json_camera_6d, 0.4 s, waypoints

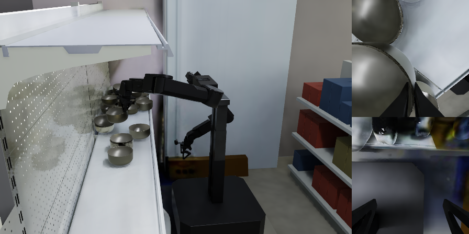R 55 300 2555, -34 90 28, -13 -35 93, 99. L -316 -40 2009, -15 91 39, 70 -18 69, 8. Base. Camera 795, 0 -94 -34
{"right": {"position": [0.055, 0.300, 2.555], "rotation": [-0.930, -0.282, -0.238, -0.133, -0.345, 0.929], "gripper": 0.099}, "left": {"position": [-0.316, -0.040, 2.009], "rotation": [-0.695, -0.380, 0.611, 0.703, -0.177, 0.689], "gripper": 0.008}, "base": [0.000, 0.000, 0.000]}

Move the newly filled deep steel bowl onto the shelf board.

{"right": {"position": [0.055, 0.300, 2.555], "rotation": [-0.929, -0.282, -0.238, -0.133, -0.346, 0.929], "gripper": 0.099}, "left": {"position": [-0.321, -0.028, 1.978], "rotation": [-0.716, -0.363, 0.597, 0.683, -0.185, 0.707], "gripper": 0.000}, "base": [0.000, 0.000, 0.001]}
